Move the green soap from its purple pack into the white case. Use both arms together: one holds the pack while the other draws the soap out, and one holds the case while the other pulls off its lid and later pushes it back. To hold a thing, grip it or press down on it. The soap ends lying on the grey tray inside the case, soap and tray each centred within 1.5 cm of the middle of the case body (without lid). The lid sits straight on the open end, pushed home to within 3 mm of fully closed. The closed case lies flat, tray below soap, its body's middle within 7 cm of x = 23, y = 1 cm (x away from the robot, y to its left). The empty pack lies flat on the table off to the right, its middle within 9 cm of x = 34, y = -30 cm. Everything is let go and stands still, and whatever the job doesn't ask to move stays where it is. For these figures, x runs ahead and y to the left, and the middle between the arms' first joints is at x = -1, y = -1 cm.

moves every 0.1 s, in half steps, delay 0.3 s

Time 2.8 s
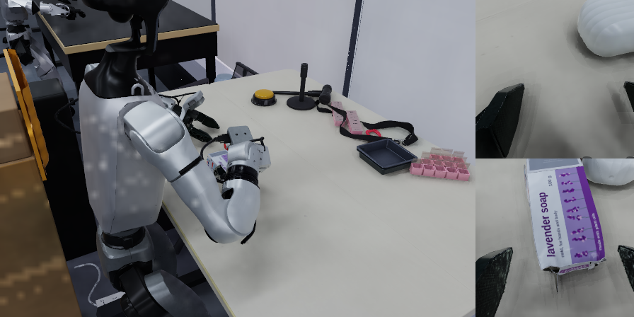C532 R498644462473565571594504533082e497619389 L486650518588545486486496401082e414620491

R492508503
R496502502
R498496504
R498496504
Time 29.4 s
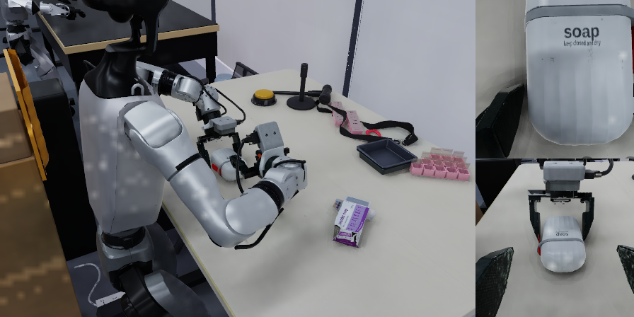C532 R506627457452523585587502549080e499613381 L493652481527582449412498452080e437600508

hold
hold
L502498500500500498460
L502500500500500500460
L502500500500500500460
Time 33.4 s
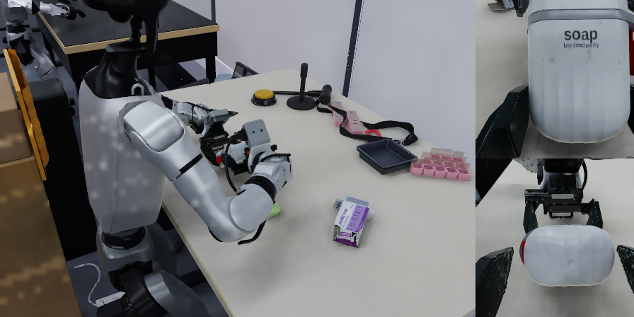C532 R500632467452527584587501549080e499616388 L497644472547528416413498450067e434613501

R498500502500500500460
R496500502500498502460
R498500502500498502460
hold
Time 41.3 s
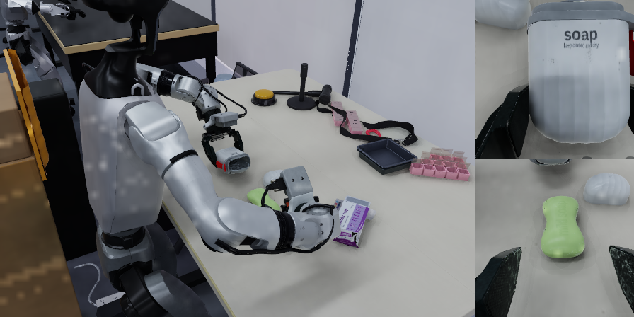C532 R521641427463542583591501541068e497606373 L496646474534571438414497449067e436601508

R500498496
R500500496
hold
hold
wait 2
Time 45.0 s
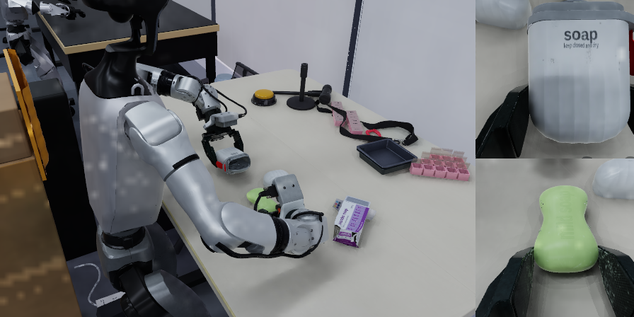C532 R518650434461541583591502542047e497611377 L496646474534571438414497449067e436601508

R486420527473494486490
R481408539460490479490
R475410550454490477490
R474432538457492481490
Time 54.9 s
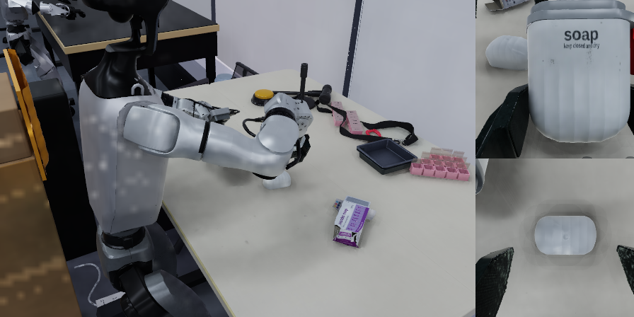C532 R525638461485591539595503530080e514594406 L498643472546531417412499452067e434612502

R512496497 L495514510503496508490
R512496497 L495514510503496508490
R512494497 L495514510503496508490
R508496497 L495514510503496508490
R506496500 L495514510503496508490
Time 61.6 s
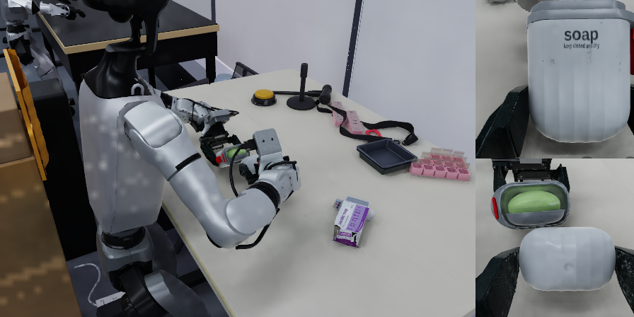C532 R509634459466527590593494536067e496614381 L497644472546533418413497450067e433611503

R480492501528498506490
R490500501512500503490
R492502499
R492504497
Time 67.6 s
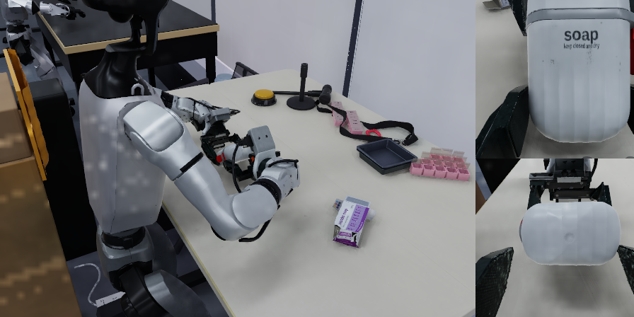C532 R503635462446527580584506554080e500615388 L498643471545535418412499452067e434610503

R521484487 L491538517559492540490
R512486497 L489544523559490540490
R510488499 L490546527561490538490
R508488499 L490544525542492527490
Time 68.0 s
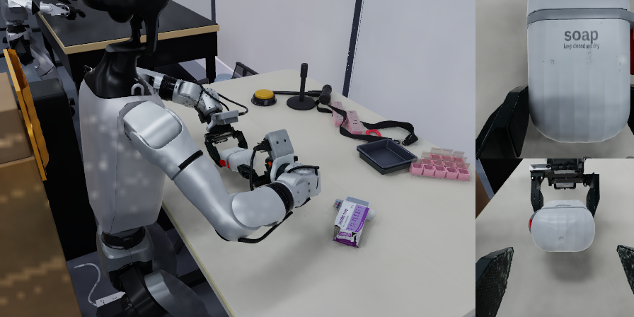C532 R510632454446526580584506554080e501612384 L499645471536563432412499452067e438603507

R508486501 L490540529525490516490
R508486501 L494528530513490507490
R508488501 L500518526508492503490
R508488499 L500512524506492504515
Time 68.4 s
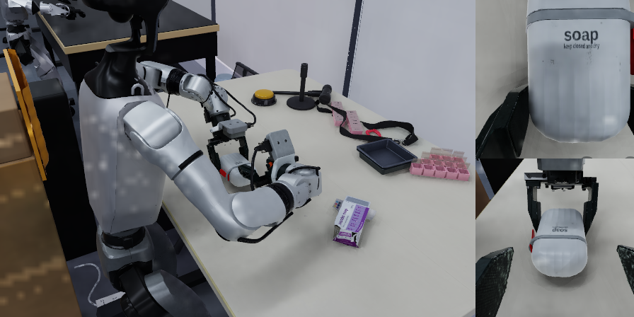C532 R510632453446526580584506554080e501612384 L497650471523585452413496452067e445600507

R508488499 L500510524506492502515
R508488499 L499510522506492502513
R508488499 L499510522506492502500
R508488499 L499510522506492504500
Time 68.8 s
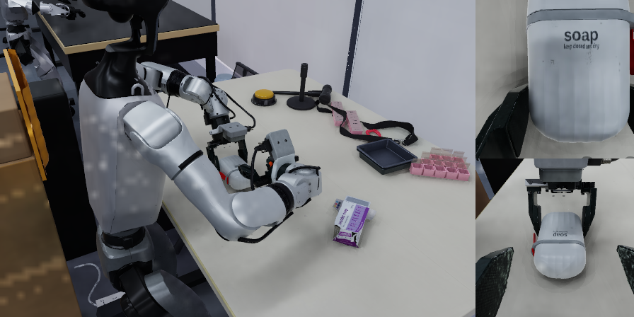C532 R510631453446526580584506554080e501612384 L497651471523585453413497451079e446600506

R506490500 L499510522506492504500
R504494500 L499510522506492504500
L500510524506492504500
L500510524506492502500
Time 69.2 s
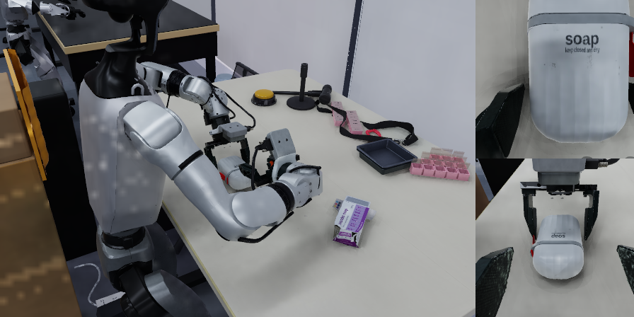C532 R511630453447525581584505554080e501611384 L497651471523585453413497451081e446600506

L500510524506492502500
L500508524506492502500
L500510524506492504500
L500510524506492504500
L500510524506492504500
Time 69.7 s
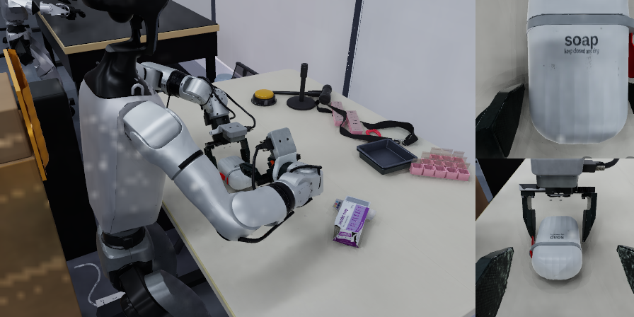C532 R511630453447524581584505554080e501611384 L497651471523585453413497451081e446600506

L500510524506492504500
L500486526506492502500
L498462524506494502500
L495430522504494502500
L495414518
L495424516502494502500
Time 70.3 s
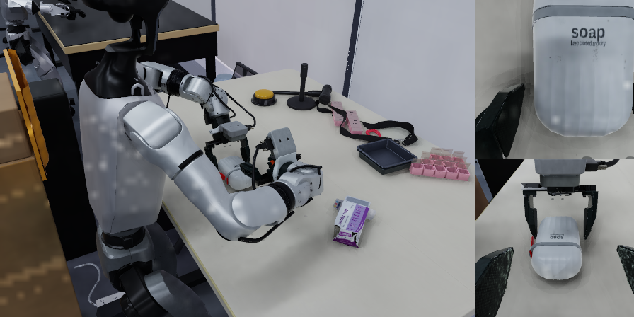C532 R511630453447524581584505554080e501611384 L498649474524586455414498450081e445598507

L495442514
L495470512
L499488512500494502500
L501500512500494502500
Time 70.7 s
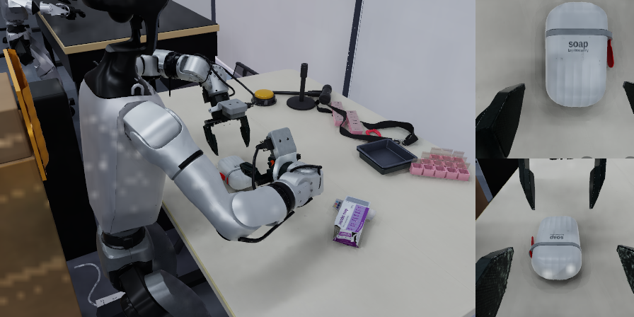C532 R511630453447524581584505554080e501611384 L497635475524586456413499450081e445592509

L503500514502494502500
L503502514502494502500
L503502514502494502500
L501502514502494502500
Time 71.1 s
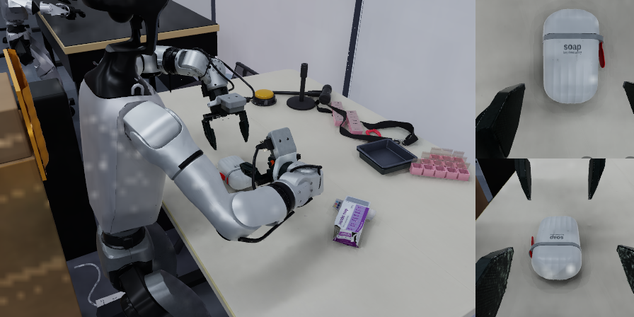C532 R511630453447524581584505554080e501611384 L497634474524586455413498450081e445591509

L501502514502494502500
L503502514502494502500
L503502514502494502500
L503504514502494500500
L503504514502494500500
L503504514502494500500
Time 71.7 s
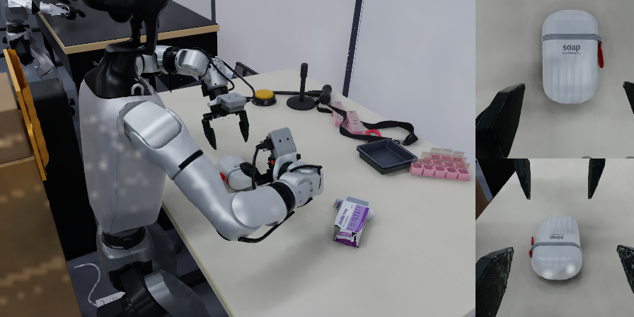C532 R511630453447524581584505554080e501611384 L497633474523586455413498451081e445590509

L501504516502492502500
L501504516502492502500
L501504516502492502500
L501504516502492502500
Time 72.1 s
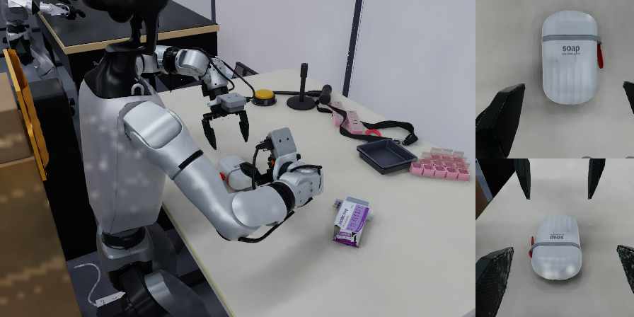C532 R511630453447524581584505554080e501611384 L497633474523586454413497451081e445590509

L501504516502492502500
L503502512
L503500508
L502500504
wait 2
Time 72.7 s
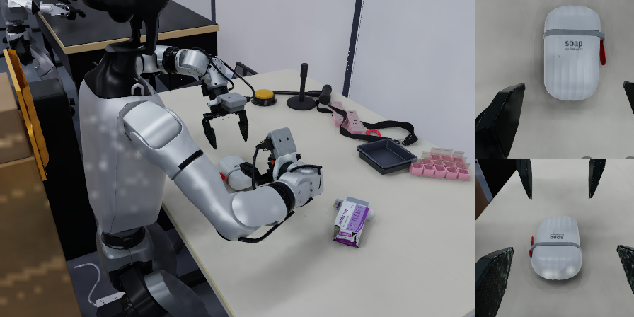C532 R511630453447524581584505554080e501611384 L497634476523586456414497448081e445590509

hold
hold
hold
hold
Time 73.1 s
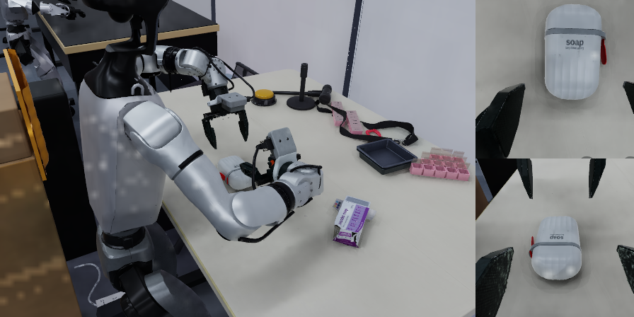C532 R511630453447524581584505554080e501611384 L497634476524586456415497448081e445590509

done
